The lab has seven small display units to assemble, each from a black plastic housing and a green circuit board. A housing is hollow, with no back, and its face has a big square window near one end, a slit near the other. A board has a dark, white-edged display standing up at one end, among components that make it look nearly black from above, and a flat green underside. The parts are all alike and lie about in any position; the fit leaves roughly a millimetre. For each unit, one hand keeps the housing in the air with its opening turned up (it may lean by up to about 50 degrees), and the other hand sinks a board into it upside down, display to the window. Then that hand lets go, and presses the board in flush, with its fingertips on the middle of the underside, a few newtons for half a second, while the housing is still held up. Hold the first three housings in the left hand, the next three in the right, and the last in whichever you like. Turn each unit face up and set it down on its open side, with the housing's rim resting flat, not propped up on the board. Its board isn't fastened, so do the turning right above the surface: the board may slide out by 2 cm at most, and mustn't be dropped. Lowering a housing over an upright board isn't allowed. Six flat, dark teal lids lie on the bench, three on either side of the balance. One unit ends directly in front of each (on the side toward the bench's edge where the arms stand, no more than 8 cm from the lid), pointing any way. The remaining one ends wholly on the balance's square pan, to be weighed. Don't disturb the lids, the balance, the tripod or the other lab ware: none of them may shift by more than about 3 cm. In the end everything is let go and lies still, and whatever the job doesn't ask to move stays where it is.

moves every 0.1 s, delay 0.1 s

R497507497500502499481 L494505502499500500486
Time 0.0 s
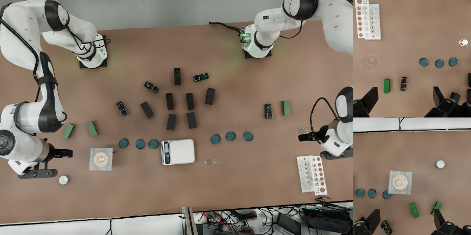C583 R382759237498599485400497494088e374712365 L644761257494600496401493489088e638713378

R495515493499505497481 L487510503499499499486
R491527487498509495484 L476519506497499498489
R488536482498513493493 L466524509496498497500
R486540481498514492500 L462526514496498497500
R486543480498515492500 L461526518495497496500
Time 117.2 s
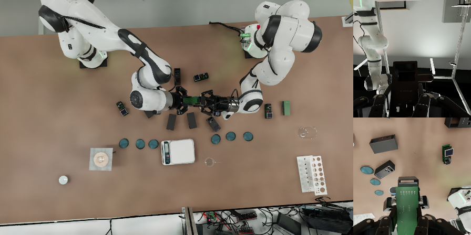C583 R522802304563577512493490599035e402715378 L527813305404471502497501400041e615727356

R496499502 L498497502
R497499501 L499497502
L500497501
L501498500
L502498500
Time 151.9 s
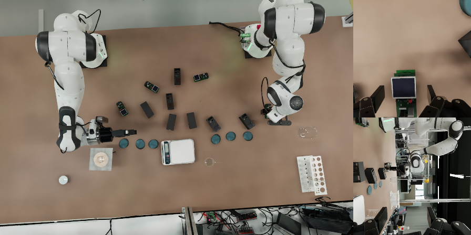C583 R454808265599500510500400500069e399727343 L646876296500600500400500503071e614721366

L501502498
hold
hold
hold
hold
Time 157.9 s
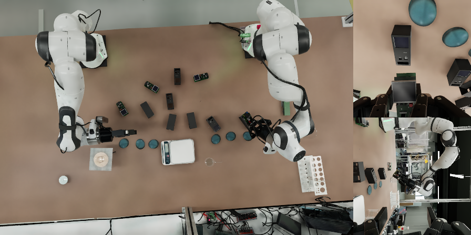C583 R454808265599500510500400500069e399727343 L608846281463577552423505437035e609737349

L466491481526482496490
L465491482526482496490
L464492484526483496490
L463492486526484496490
L462492488526484496490
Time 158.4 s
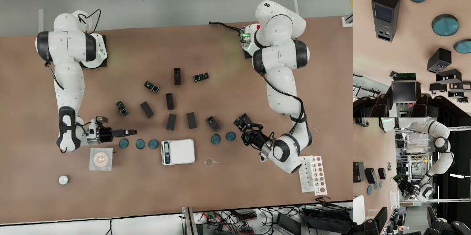C583 R454808265599500510500400500069e399727343 L594841274447561559440522423035e612748338

L461492490526484496490
L461492492527484497490
L460492494527485497490
L460491496527485498490
L459491498527486498490
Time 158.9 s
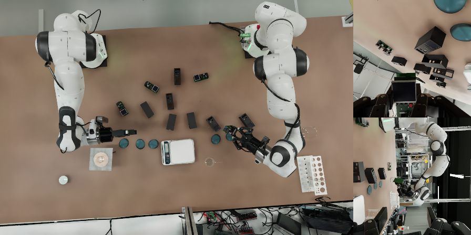C583 R454808265599500510500400500069e399727343 L578836270431543558458542420035e615755333

L459490500527486499490
L459490502527486499490
L459490506528485499490
L458490508528484499490
L458490510528484498490
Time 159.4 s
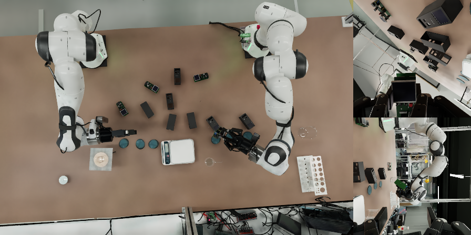C583 R454808265599500510500400500069e399727343 L563831267419525553472563427035e615757333

L456487512527483498490
L456483515527483497490
L455481518527483497490
R502500500 L456479521528483496490
R505500501 L457479523528483496490
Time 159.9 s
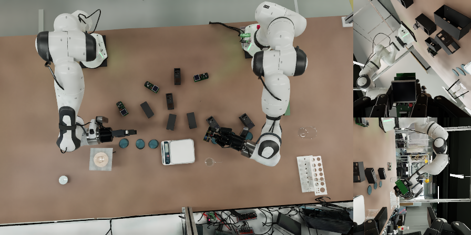C583 R454808265599500510500400500069e399727343 L547826267408511539485581443035e612751336

R519500502 L459479525527483497490
R533500504 L460478526527482497490
R546501505 L465480525525484497490
R554503505 L470481525523485497490
R555502505 L474482523521487498490
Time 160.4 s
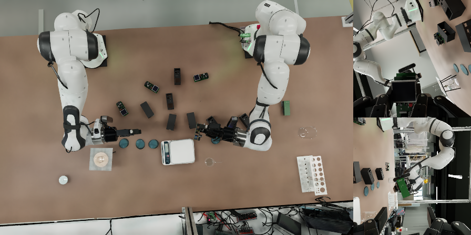C583 R459808265599498511498400501069e400727344 L534820271402504522495593463035e610740345

R539501502 L483488519516491498490
R537500500 L483488518515491499490
R538499498502502502500e503497506 L482488516515491499490
R544499497502502502500e504498506 L478486516517489500490
R536499498502501502500 L481489515514493499490
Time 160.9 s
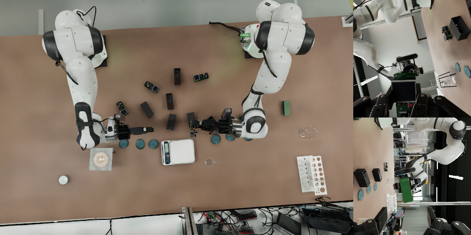C583 R477809268599498510498400502069e405727347 L525814275400501506500598480035e610730355

R534499499 L482489516513493500490
R531499498 L485489514511494500490
R530500497 L486490512511494500490
R529500497 L487491511510495500490
R526501498 L488492510509496500490
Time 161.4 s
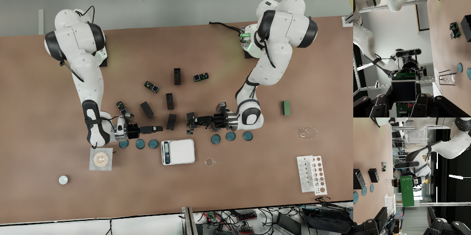C583 R488808269599498510498400501069e406727349 L520811279400500496500600490035e610725361

R520502497 L490493509508497500490
R517503496 L492495508507498500490
R515503496 L493495507506499500490
R515504496 L493496506506499500490
R516504496501501503500 L492496505506500500490
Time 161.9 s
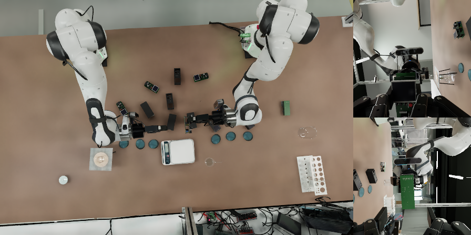C583 R494807270599498510498400501069e408727350 L518809280400500492500600494035e611723364

R517505496501500503500 L492496505506500501490
R515504496 L492496505505500501490
R512505496 L493497505505500500490
R509505495 L494498505505500500490
R507506495502501502500 L494498505504501500490
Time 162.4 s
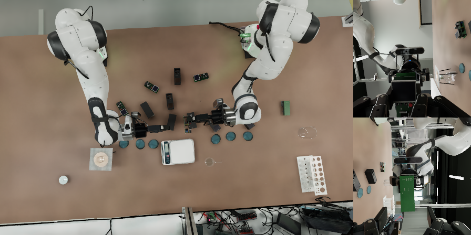C583 R497807270599498511498400502069e408728350 L517809280400499490500600496035e611723365

R507506495502501502500 L494497504504501500490
R507507495502501502500 L494498504504501500490
R507506496 L495498503503501500490
R505505497 L497499502
R503504498
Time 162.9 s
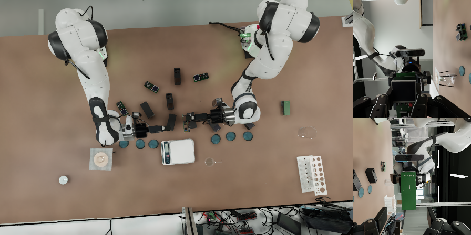C583 R498807270600499510499400500069e409728350 L516808282400500491500600499035e611722365

R501503498
L501500498
hold
hold
R499498500
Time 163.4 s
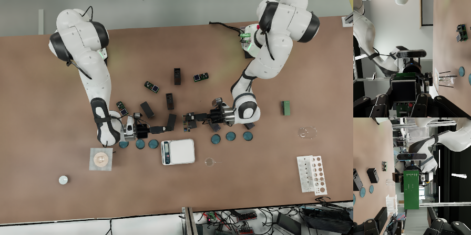C583 R499809269600500510500400500069e410729350 L516808282400500491500600500035e611722365

R498498500
R498498500
R498498500
R498498500
R498498500
R499498501
R499499501
R499499501
R499499501
R499499502
R500499502
R500499502
R503498504
R507498506
R516497511
R525496516501499500500
R522497514
R523498512
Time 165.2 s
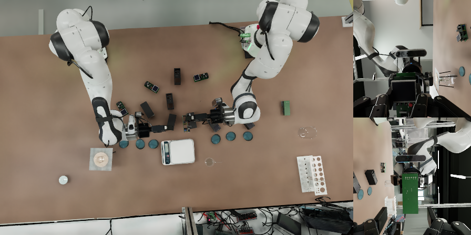C583 R502808271599499511499400499069e410729351 L516808281400500491500600500035e611722366

R522499508
R518499505
R518499503
R517500502
R516500501
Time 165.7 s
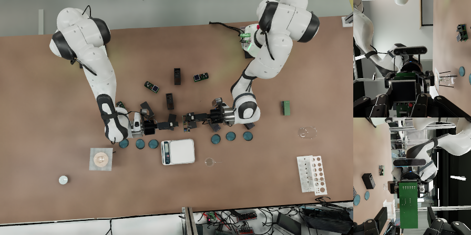C583 R508807275599499512499400499069e412729352 L516808281400500491500600500035e611722366

R514501501
R514502501
R513502500
R514502500
R512503500
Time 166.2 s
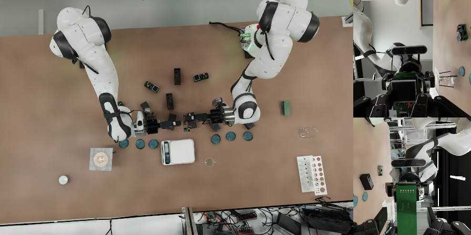C583 R512807276599498512498400499069e413729353 L516808281400500491500600500035e611722366

R510503499
R508504499
R506504498
R506504498
R506504498
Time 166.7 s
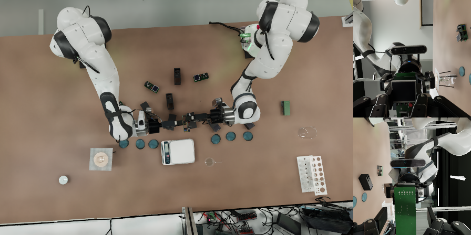C583 R513806276599498511499400499069e413729353 L516808281400500491500600500035e611722366

R505504499
R504503499
R502502499
hold
hold
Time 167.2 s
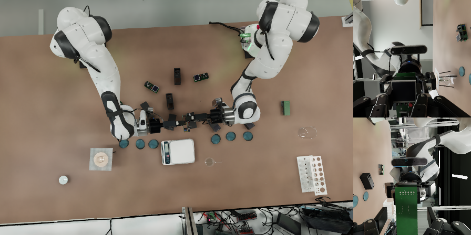C583 R515807276599500510500400499069e413729354 L516808281400500491500600500035e611722365

hold
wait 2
R500501499501500500460
R500501499501500500460
R500500499500500500460
R499500500500500500460
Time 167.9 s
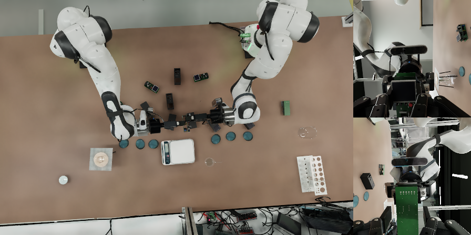C583 R515807276599500510500400498052e413729354 L516808281400500491500600500035e611722365

R499500500500500500460
R499500500500500500462
R499499500500500500466
R499499500500500500466
R499499500500500500466
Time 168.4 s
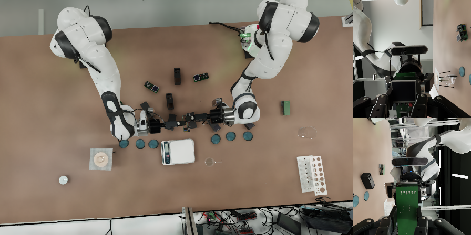C583 R515808276599500510500400498035e414729354 L516808281400500491500600500035e611722365

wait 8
L501500500500500500539
L501500501500500500539
L501500501500500500539
L501500501500500500531
R501500502 L501500501500500500522
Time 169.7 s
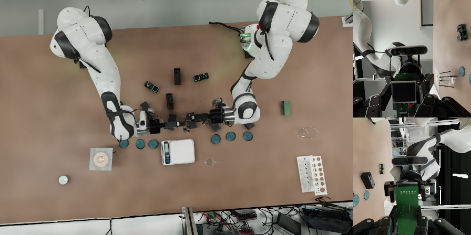C583 R514808275600500510500400498034e413729354 L516808281400500491500600500052e611722365

R501500503 L501500501500500500513
R501500503 L501500501500500500505
R501500503 L501500501
R501500503 L501500501
R501500503 L501500501
R501500502 L501500501
L501500501
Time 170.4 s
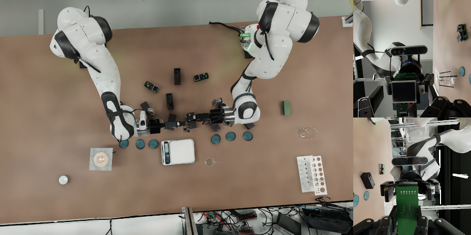C583 R515808275600500510500400498034e413729354 L516808281400500491500600500074e611722365

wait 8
R499499501 L506500501
R499498501 L511500501
R493489503496498502490 L524500503
R487480505492497504490 L535499504
R479468507487497506490 L540498506499501499500
R474459507484497507490 L541496508498502499500
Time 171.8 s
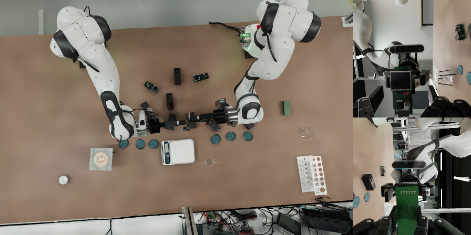C583 R513806276599503513502400501034e411727355 L522809281400499490499600500074e613722365

R473458509483498507490 L535495509498503498500
R472457511482497507490 L525497510495506498500
R472459513480497508490 L517499510491510497500
R477467513483497507490 L510500509491510497500
R478467513481496507490 L504503506488513496500
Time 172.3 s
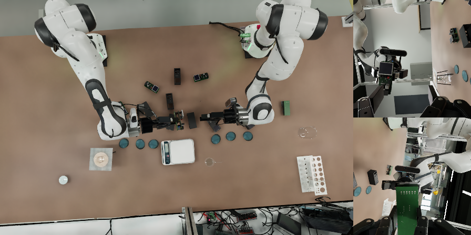C583 R505791278597516517512403522034e399718362 L533809284400500496500600494074e617721365

R479466513479495508490 L499505503485516496500
R481468511476494510490 L497508502482519495500
R484467509475493510490 L496512499481520494500
R490470506475492510490 L496516498480521494500
R495474503474492509490 L496517497480522494500
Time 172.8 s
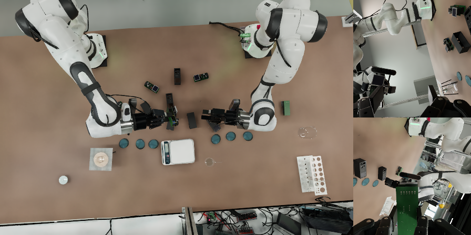C583 R498779281593532518520415548034e385712368 L535809288401505514501597475074e617723362

R501480500474491510490 L496518497479522494500
R506484498474491510490 L496518496479522494500
R510486495475490511490 L497518496479522494500
R512487492475490511490 L497518496479521494500
R514488490475489511490 L497518496479521494500
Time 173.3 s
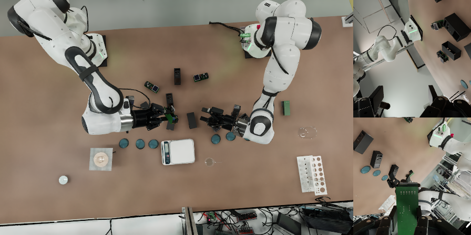C583 R496771282586548516523434571034e379711372 L534813290407515534498589454074e614727357

R515488488475489511490 L496519497479521495500
R515488485475488512490 L495519497478522495500
R516489482476488512490 L494520497478522494500
R517488480476488512490 L494520497478522494500
R518489478476488513490 L494520497478522494500
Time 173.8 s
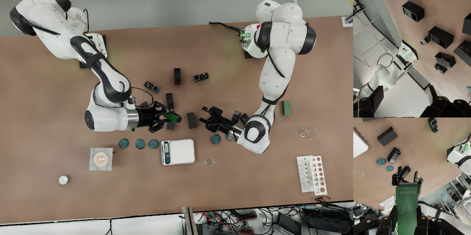C583 R499765280577563511519461590034e380711372 L535817291418530549488575434074e611731354

R518488479477487513490 L495520496478521494500
R518487479477486513490 L495521495477521494500
R516490482481488512490 L495522494477521494500
R513492484485489510490 L494524492476520494500
R510498489490492508490 L493524491476520494500
